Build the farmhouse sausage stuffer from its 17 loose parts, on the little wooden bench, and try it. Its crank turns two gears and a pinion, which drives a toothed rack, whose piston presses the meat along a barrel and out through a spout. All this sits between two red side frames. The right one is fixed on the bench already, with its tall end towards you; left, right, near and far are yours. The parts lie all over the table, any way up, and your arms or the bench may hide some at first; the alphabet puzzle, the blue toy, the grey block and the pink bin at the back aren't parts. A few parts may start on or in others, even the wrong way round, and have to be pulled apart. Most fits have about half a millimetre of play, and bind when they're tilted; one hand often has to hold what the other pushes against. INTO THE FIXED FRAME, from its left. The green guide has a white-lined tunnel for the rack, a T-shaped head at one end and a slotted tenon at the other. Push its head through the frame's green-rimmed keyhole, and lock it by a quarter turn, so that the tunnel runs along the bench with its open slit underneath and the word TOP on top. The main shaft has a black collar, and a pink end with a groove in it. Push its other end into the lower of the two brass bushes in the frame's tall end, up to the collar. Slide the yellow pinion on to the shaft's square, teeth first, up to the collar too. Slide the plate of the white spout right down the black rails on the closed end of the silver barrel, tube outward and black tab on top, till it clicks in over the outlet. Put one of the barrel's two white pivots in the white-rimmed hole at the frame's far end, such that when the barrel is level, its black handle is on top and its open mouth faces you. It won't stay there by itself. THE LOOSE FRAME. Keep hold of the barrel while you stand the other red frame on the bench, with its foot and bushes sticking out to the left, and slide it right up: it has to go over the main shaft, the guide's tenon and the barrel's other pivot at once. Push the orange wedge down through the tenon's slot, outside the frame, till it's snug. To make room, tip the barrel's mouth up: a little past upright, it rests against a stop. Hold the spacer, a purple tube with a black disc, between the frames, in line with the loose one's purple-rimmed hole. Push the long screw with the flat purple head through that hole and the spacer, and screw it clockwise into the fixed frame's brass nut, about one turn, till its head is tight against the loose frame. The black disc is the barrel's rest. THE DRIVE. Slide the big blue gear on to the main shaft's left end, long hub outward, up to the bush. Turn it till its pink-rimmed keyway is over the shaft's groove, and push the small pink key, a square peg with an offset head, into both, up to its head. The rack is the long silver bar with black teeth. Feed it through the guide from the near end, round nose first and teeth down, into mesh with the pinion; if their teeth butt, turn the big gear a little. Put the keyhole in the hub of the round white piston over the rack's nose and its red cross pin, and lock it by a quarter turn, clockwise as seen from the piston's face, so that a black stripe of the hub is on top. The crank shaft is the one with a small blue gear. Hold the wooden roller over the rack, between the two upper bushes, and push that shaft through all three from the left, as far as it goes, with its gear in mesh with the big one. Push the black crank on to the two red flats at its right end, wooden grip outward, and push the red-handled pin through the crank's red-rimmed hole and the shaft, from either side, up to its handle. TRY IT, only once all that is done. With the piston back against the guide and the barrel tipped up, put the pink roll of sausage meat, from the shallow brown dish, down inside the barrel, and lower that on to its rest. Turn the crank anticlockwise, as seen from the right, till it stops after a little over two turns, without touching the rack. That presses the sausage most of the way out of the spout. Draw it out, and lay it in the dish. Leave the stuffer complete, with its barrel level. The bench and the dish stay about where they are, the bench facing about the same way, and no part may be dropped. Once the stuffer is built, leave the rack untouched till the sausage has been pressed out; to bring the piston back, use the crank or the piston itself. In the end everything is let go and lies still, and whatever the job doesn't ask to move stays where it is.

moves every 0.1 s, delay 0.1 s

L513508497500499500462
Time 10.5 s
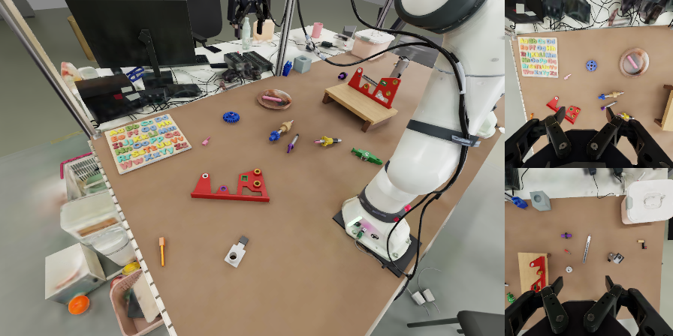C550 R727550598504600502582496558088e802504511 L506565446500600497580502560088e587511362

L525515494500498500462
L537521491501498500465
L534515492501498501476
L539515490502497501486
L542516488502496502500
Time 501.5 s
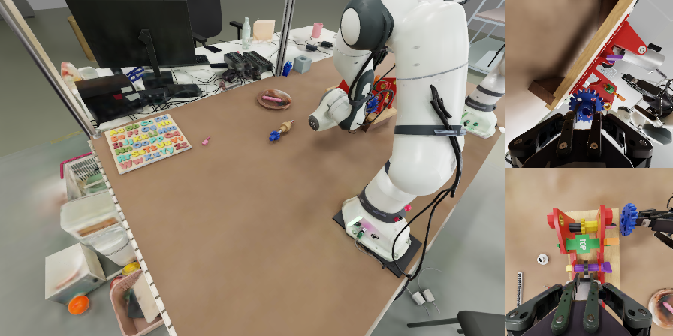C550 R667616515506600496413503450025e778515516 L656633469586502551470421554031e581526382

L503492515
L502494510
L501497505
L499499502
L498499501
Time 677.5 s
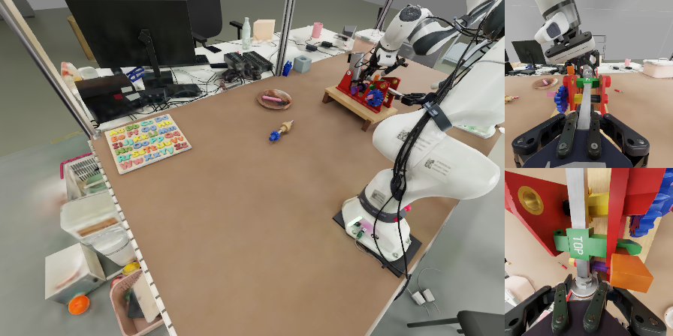C550 R667627519514589544421537451055e768520497 L691626477451532581585499552023e656522367

R503500500512501476490 L498500502
R503500500511501477490 L498500502
R503500500510501479490 L498500502
R502500499508501482490 L498500502
R502500499506501484490 L498500502
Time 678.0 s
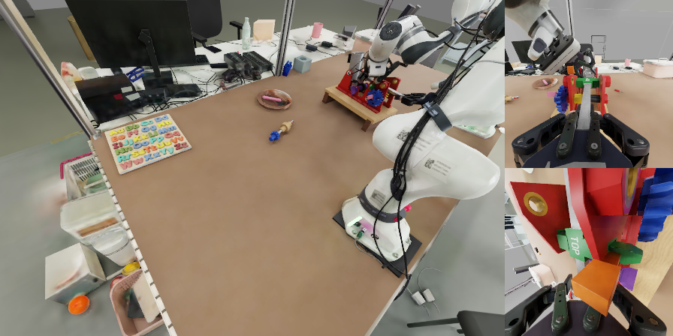C550 R667626520534575557432561459055e755532492 L691626477451532581585499552023e656522367

R502501499503501489490 L498500502
R501501499501501492490 L498500502
R501501498499500494490 L498500502
R501501498499500496490 L498500502
R501501498499500496490 L499500502
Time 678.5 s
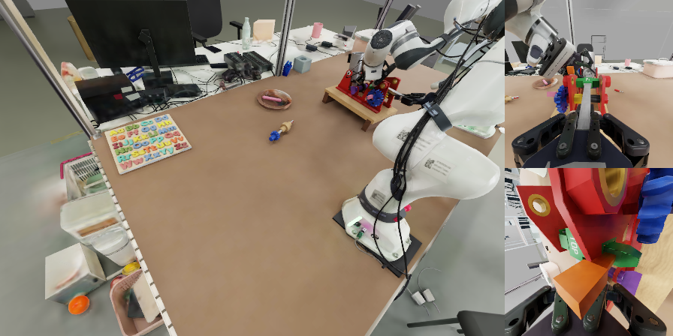C550 R668626520541569560438569463055e751539490 L691626478451532581585499552023e656522367

R501501498499500496490 L499500502
R501501498499500496490
R501501498499500496490
R501501497499500497490
R502501497499500497490
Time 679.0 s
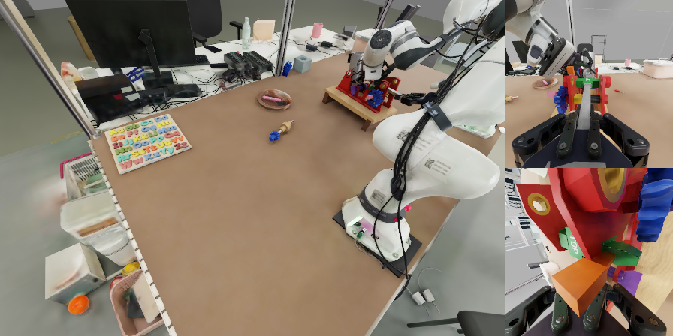C550 R667626520541569560438569463055e750539490 L691626478451532581585499552023e656522368

R502501497499500497490
R502501497499500497490
R502501497499500497490
R502501497499500497490
R502501497499500497490
R502501497498500497490
R502501497
R502501497
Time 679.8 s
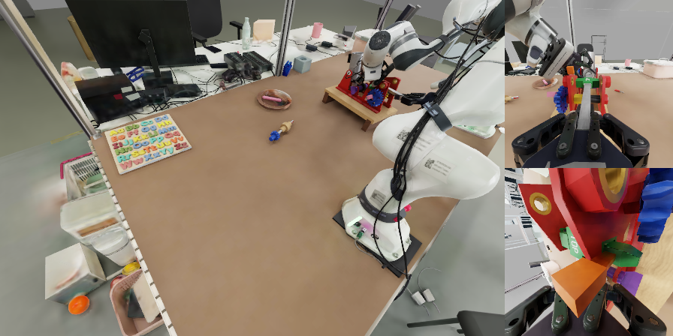C550 R667626520542568560440571463055e750540489 L691626478451532581585499552023e656522368

R502501497
R501501497
R501501497
R501501497
R501501497
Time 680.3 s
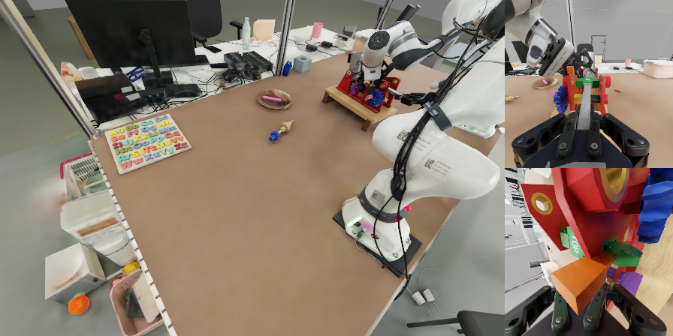C550 R667626520543568560440571462055e749541489 L691626478451532581585499552023e656522368

R501501497
R501501497
R501501497
R501501497500500500514
R501501497500500500513
R501501497500500500513
R498500500500500501507
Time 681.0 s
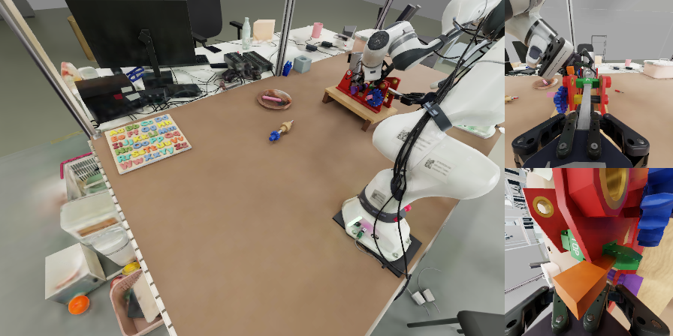C550 R669627519544568559441571462064e749541489 L690626479450531581585499553023e656522368

R494499505 L503500495
R494499507 L504500493
R494499507 L504500492
R494499507 L504500492
R494499507 L504500492
R494499507 L504500492
R494499507 L504500492
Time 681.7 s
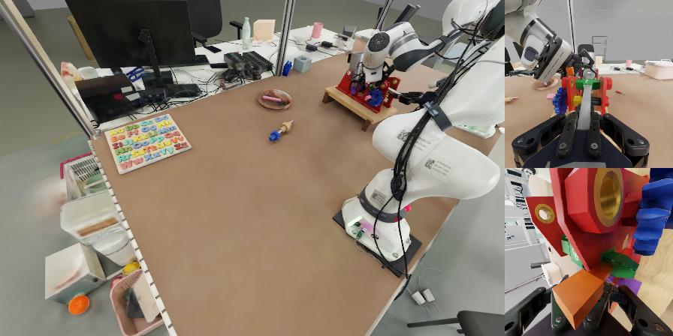C550 R669627518545567559442572462068e749541489 L689626480450531581585499553023e656523369

R494499506 L504500492
R494499504 L504500493
R495500502499499505500 L503500493
R496501501497499507500 L502500493
R498500500495499511500 L502500494
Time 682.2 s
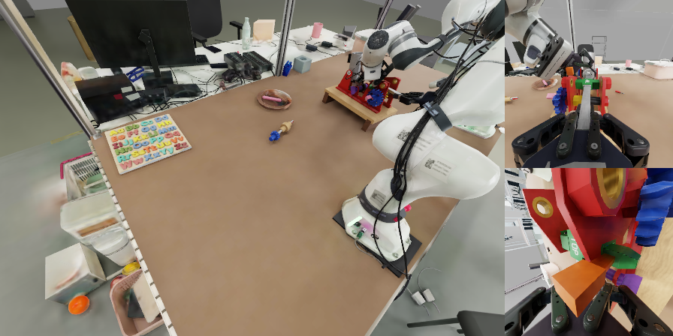C550 R667627520543569558440570462068e750540490 L690626480450531581585499553023e657523368

R502499499492500514500 L502500494
R507498496489500517500 L502500494
R508498495487500519500 L502500494
R509499494486500522500 L502500494
R510500494486500523500 L502500494
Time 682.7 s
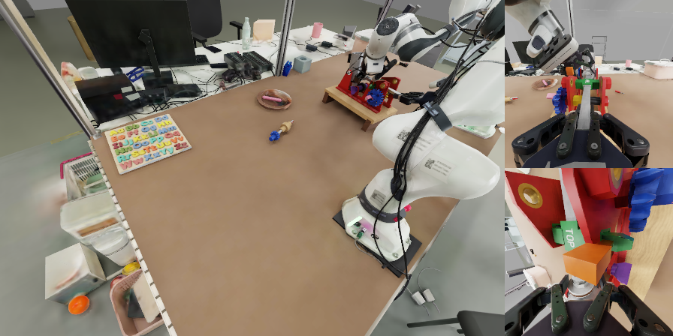C550 R664627521530581550428554456068e756531494 L690626480450531581585499553023e657523368

R511502493485500524500 L502500494
R512502492485500524500 L502500494
R513503491485500524500 L502500494
R512502491485500524500 L502500494
R512502490485500523500 L502500494
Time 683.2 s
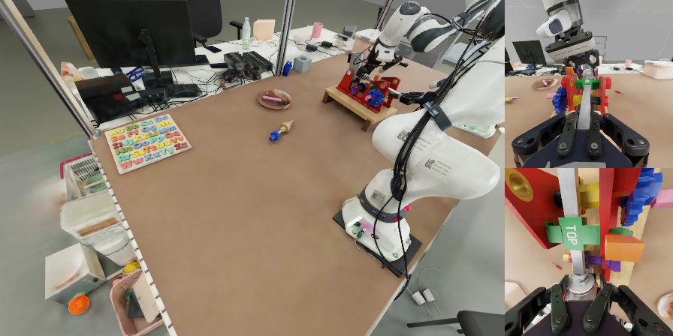C550 R663627521504594535417522449068e771517499 L690626479450531581585499553023e657523368

R512500490486500522500 L501500495
R512499490488500519500 L501500495
R513498490489499517500 L501500496
R513498490491499513500 L500500497
R513498491493498511500 L498500499
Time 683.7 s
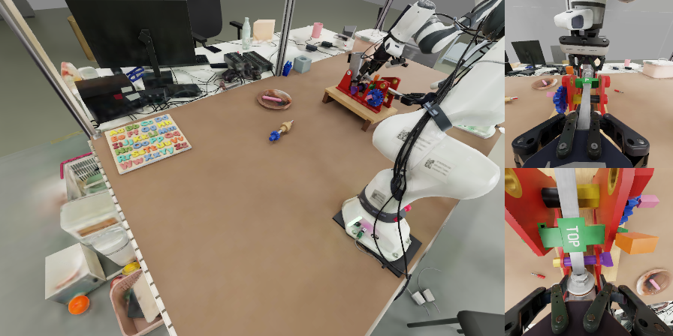C550 R662628520479596520414491449068e781510501 L691626478451531581585499552023e657522368

R512497492495498507500 L497499501
R511498493497498504500 L496499501
R510497493498498502500 L496499502
R509497493 L496499502
R508498493 L496499502
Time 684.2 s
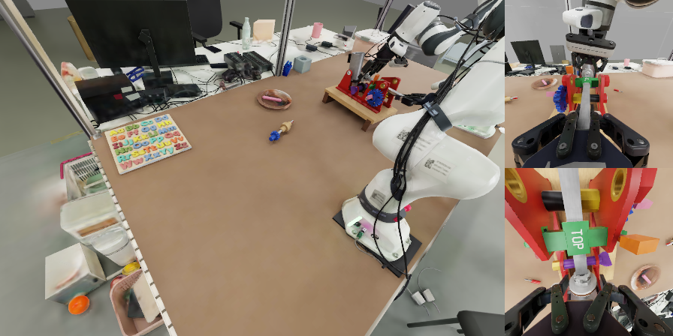C550 R663627520471595516415483451068e785509501 L691626477451532581586499552023e657522367

R508498494 L495499503
R508499494 L495499503
R508499494 L495499503
R508499494 L495499503
R507498494 L495499503
R507498494 L495499503
R507498496 L495499503
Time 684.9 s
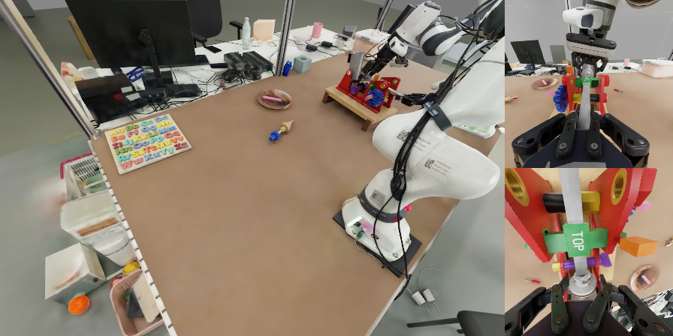C550 R664627519471595515415482450068e785508501 L691626477451532581586499551023e657522367

R506498496 L495499503
R505499497 L495499503
R505499497 L496499503
R505499497 L496499503
R505499496 L496499503
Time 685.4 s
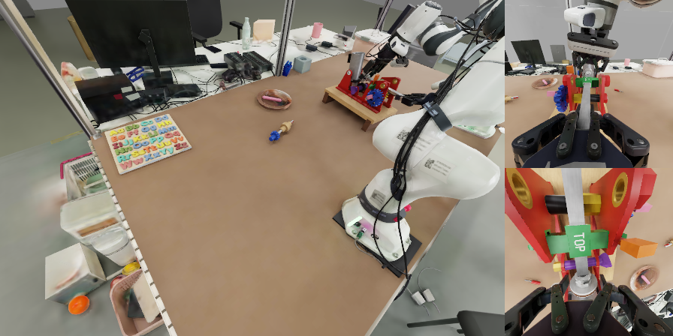C550 R664627519471595515415482450068e786508501 L691626477451532581585499552023e656522367

R504499496 L497500503
R504499496 L497500503
R504499496 L497500503
R504499497 L498500503
R504499497 L498500503
R504499497 L498500503
R504499498 L498500502
R504499498 L499500502
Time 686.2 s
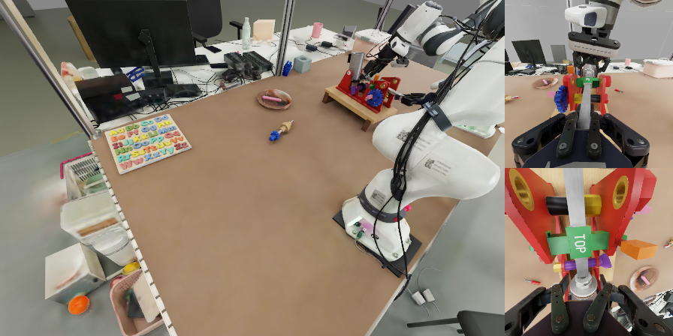C550 R664627519471594515416482450068e786508501 L691626477451532581585499552023e656522368

R503499498 L499499502
R503499498
R503499498
R503499498
R503499498
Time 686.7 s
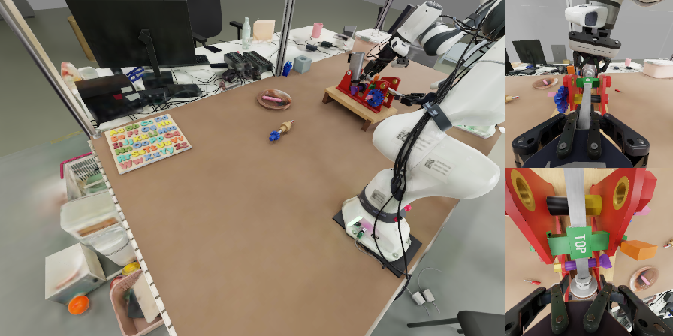C550 R664627518471594515416482450068e786508501 L690626478450532581585499553023e656522368

R503499498
R502499499
hold
hold
hold
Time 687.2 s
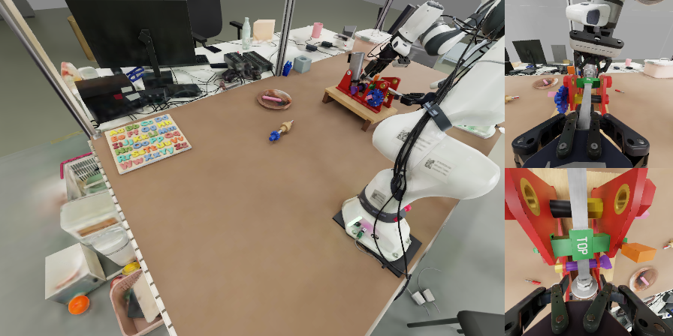C550 R665627518471594514416482449068e787508500 L690626478450532581585499553023e656522368

hold
hold
R499501500500500500507
R499501500500500500507
R499501500500500500506
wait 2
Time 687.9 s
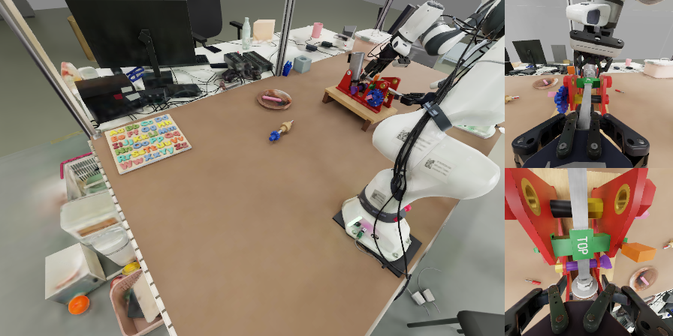C550 R665627518471594514416482449075e787507500 L690626478450532581585499553023e656522368

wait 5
R502493499
R504486498
R506478497
R509472496
R513470497
R517471497501500497500
R516479498494521500500
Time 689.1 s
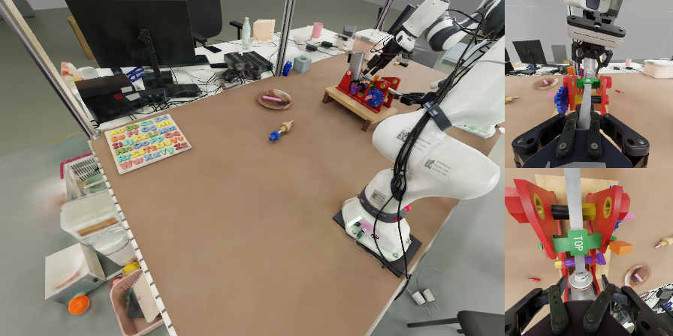C550 R665620517468594514417479449075e791506499 L690626478450532581585499553023e656522368

R514487499487543503500
R511494500482560506500
R509498499479568507500
R508499499478572508500
R508499499477573508500
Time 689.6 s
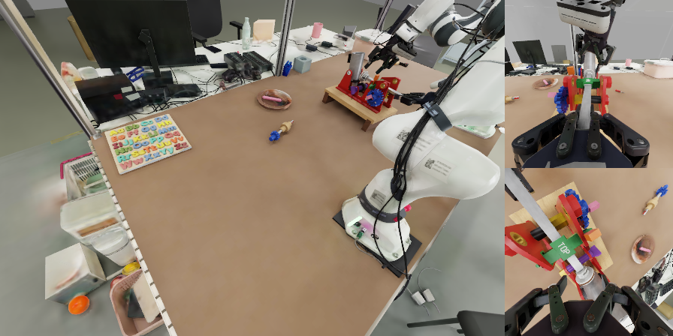C550 R667616516468594514406467505075e794505498 L690626478450532581585499553023e656522368

R507498499477574508500
R507498499477574508500
R506498499477574508500
R506498499477574508500
R506498499477574508500
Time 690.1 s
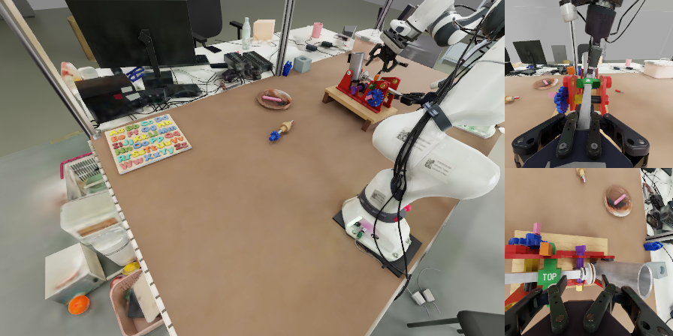C550 R667616516468594514455472585075e794505498 L690626478450532581585499553023e656522368

R505498500477574508500
R505498500477574508500
R505497500477574508500
R505497500477574508500
R505497500477573508500
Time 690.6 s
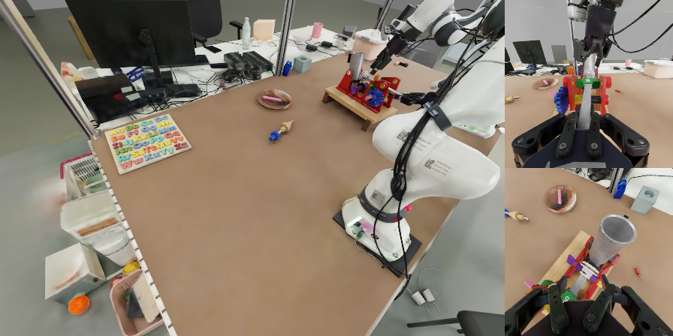C550 R667616516469594514545502589075e794505498 L690626478450532581585499553023e656522368

R506498503477551508500
R507498506478528510500
R508499509479512512500
R511500512481504514500
R512499512483499515500
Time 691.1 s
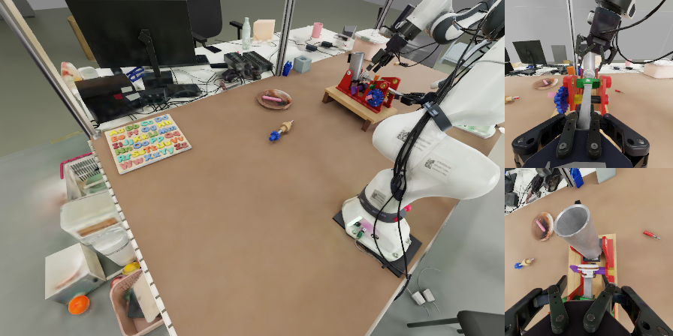C550 R667617517461592501579533551075e795504498 L690626478450532581585499553023e656522368

R511499510484497515500
R509498507483496516500
R507497505483495516500
R502499501483494515500
R498500496484493514500
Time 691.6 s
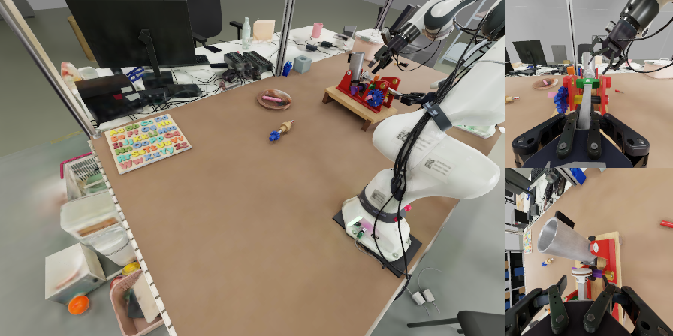C550 R671618524444581483570558541075e797504499 L690626478450532581585499553023e656522368

R494498493489494510500
R490499491493495506500
R487501489496496503500
R485502488497496502500
R483503488497496502500
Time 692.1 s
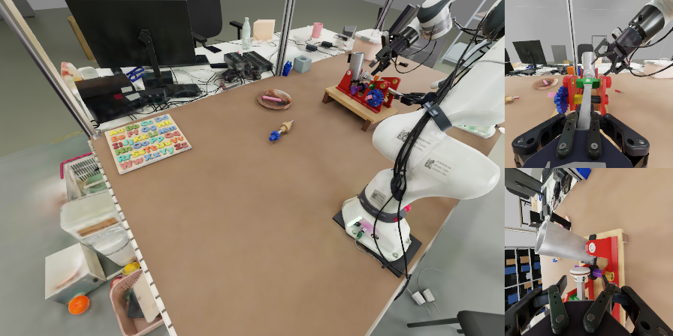C550 R672620524437573474563568537075e797504501 L690626478450532581585499553023e656522368

R483503488497497501500
R485501488497497501500
R487499489497497501500
R488498490497497501500
R489497491497497501500
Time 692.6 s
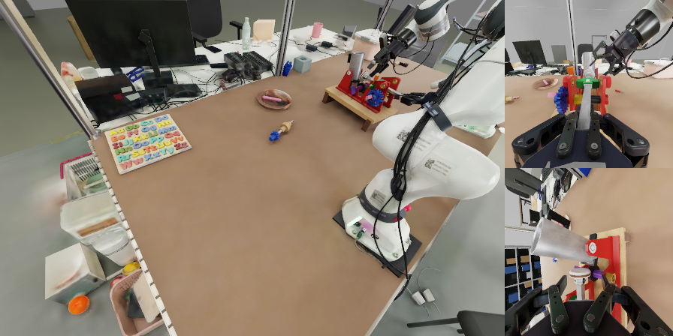C550 R670621524437573474563568537075e794505501 L690626478450532581585499553023e656522368

R489497491497497501500
R490497491497497501500
R490497491497497501500
R490497491497497501500
R490497491497497501500
R490497491497497501500
R491498493498498501500
R494499496
R497500498
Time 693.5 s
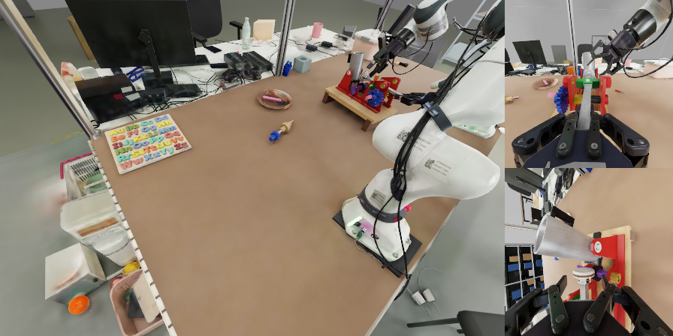C550 R668621522437572471562569537075e794505501 L690626478450532581585499553023e656522368

hold
hold
hold
R497503497499500501500
R494506496499500502500
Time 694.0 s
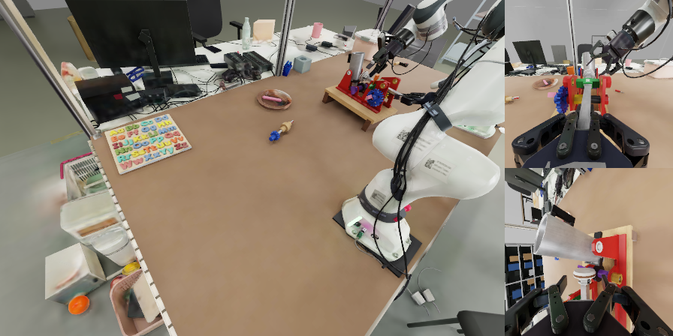C550 R668621521437571471561570537075e793505501 L690626478450532581585499553023e656522368

R492508495
R492509496500500502500
R492509497
R492508498
R493508498
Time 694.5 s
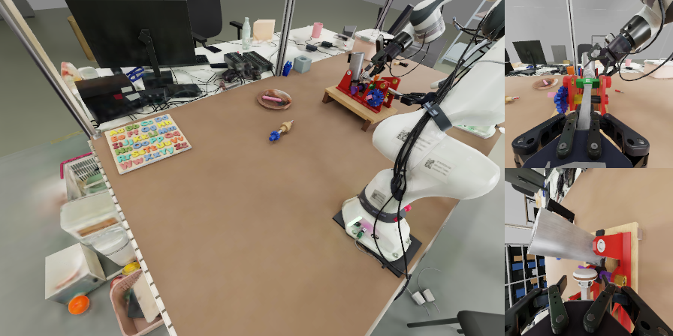C550 R665623520435569470560572536075e790506502 L690626478450532581585499553023e656522368

R493507498
R495505499
R497503500
R498502501
hold
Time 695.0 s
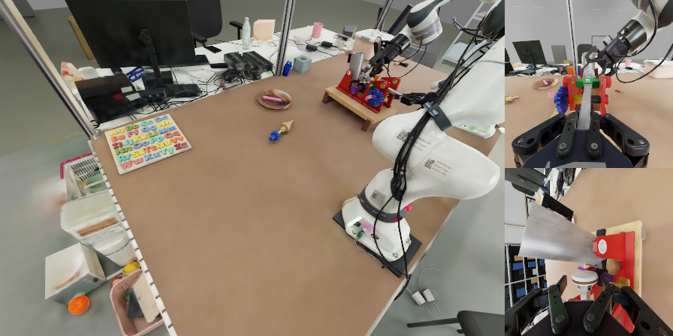C550 R663625519435569469559572536075e788507502 L690626478450532581585499553023e656522368

hold
hold
hold
hold
hold
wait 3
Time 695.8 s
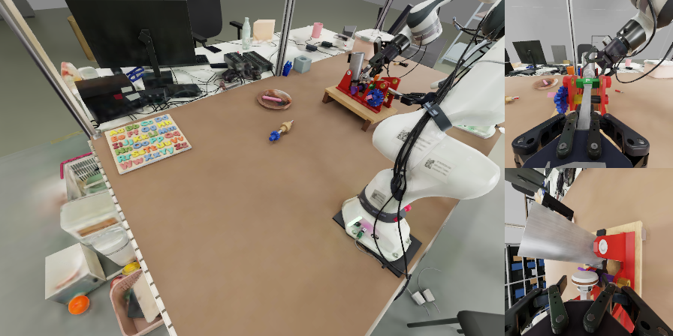C550 R663625519435570470560572537075e787508502 L690626478450531581585499553023e656522368

hold
hold
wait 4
R501500499500500501460
R501500499500500501460
R501500500500500501460
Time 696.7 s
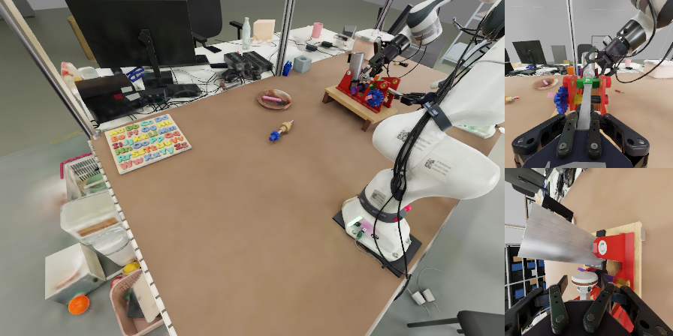C550 R663625519434569470559572536068e787508502 L690626478450531581585499553023e656522368

R501500500500500500460
R501500499500500500460
R501500499500500500460
R501500499500500500460
hold
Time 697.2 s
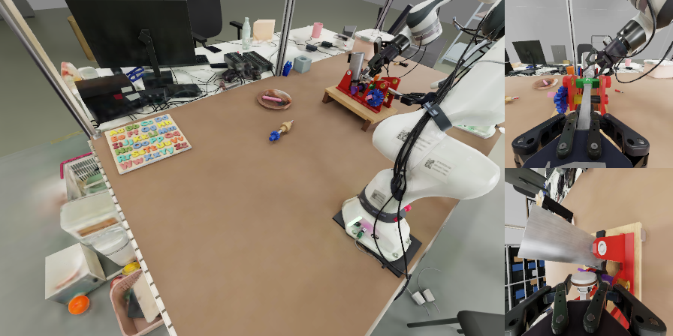C550 R663625519434569471559572536055e787508502 L690626478450532581585499553023e656522368

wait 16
R502500497501501500490
R503499496503503501490
R503499496503502501490
R503499495
R503500496502500498490
R503500496503500495490
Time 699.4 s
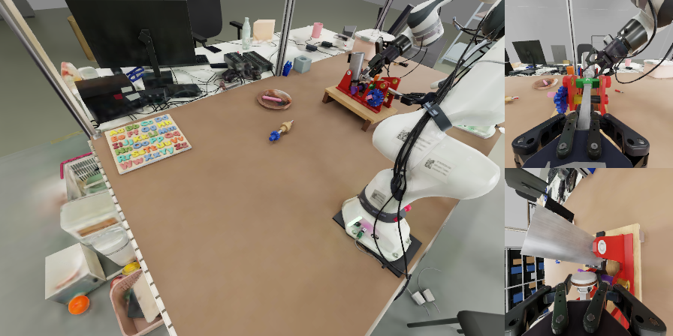C550 R663625519432569475560572537055e788507501 L690626478450532581585499553023e656522368

R503500496505500491490
R503501496507500487490
R503501496508500484490
R503501496508501483490
R503501496509502482490
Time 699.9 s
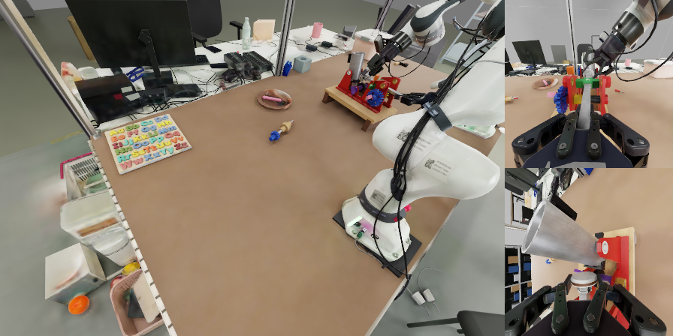C550 R663625520442579481567560544055e788507500 L690626478450532581585499553023e656522368

R504501496510502481490
R504501496510503480490
R504501496510503480490
R504501496510502479490
R503501497510502478490
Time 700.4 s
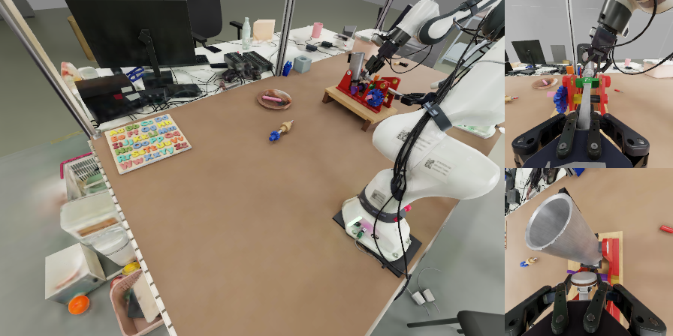C550 R664625520461592494578536551055e787508499 L691626478451532581585499552023e656522368

R502501498511503477490 L498499501
R502501500511503476490 L498499501
R502501500512503476490 L498499501
R501501500513503476490 L498499501
R501500500514504477490 L498499501
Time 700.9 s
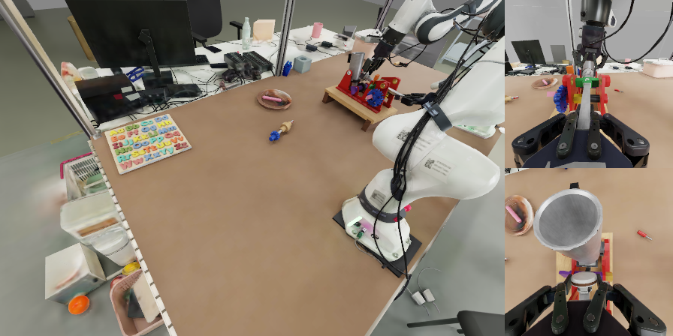C550 R664625520485599507583509554055e781510498 L691626478451532581585499552023e657522368

R501500500515504477490 L498499501
R501500500515504477490 L498499501
R501500500515504477490 L498499501
R501500500516504477490 L498499501
R501500500516504477490 L497499501
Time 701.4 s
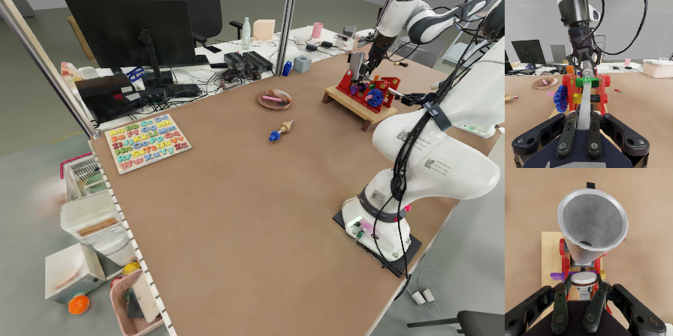C550 R665625520510597521582479554055e770518495 L691626478451532581585499552023e657522368

R501499500517504477490 L497499501
R501499500517504477490 L497499501
R501499500517504478490 L497499501
R501499499516503479490 L497499501
R500499499515503481490 L497499501
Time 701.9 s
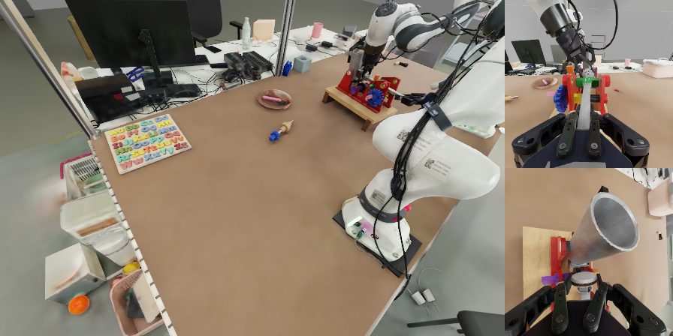C550 R665625520534587536573451548055e756531490 L691626478451532581585499552023e657522368

R500499499513503483490 L497499501
R500499499511502486490 L497499501
R499499499510502488490 L497499501
R499500499508502491490 L497499501
R499500499507502494490 L497499501
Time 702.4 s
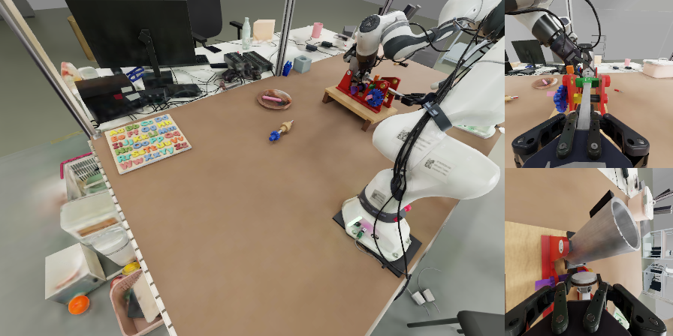C550 R666625520549575544564435541055e747546487 L691626478451532581585499552023e656522368

R499500499505501497490 L497499501
R499500498505501498490 L497499501
R499500498504501499490 L498499501
R499500498504501499490 L498500501
R499500498504501499490 L498500501
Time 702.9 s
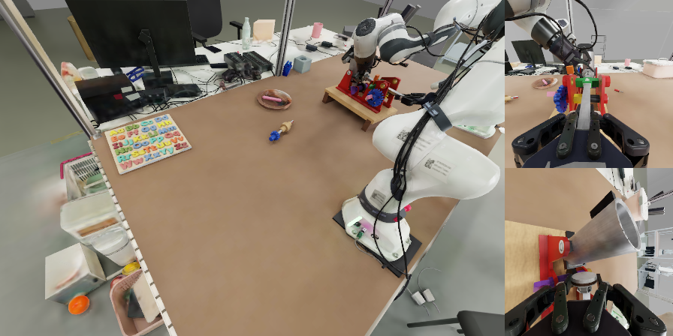C550 R666625520552573545562432540055e744552487 L691626478451532581585499552023e656522368

R499500498504501499490 L498500501
R499500498504501499490 L498500501
R499500498504501499490 L498500501
R499500498504501499490 L498500501
R499500498504501500490 L498500501
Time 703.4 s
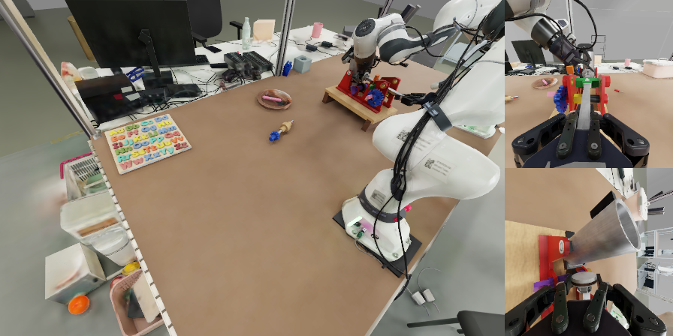C550 R666625520552573545561432540055e744552487 L691626478451532581585499552023e656522368

R499500498504501500490 L498500501
R499500498504501500490 L498500501
R499500498504501500490 L498500501
R499500498504501500490 L498500501
R499500498504501500490 L498500501
R499500498504501500490 L498500501
R499500498503501500490 L498500501
R499500498 L498500501
